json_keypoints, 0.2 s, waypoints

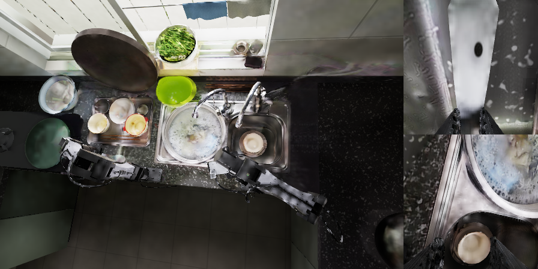R 80 -139 171, 18 38 -91, 93 24 29, 36. L 83 537 50, 0 -3 -100, 99 -12 1, 17. Camera -6 -211 1155, 20 19 -96, 9 -98 -17
{"right": {"points": [57.9, -184.6, 279.5, 53.8, -146.0, 162.6, 105.3, -132.4, 178.4]}, "left": {"points": [82.1, 540.1, 170.1, 100.8, 534.3, 50.3, 64.3, 538.9, 50.1]}}

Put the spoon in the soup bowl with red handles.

{"right": {"points": [57.9, -184.6, 279.5, 53.5, -146.0, 162.5, 105.6, -132.2, 178.7]}, "left": {"points": [126.5, 498.9, 220.0, 144.5, 482.8, 102.0, 128.3, 494.3, 99.6]}}
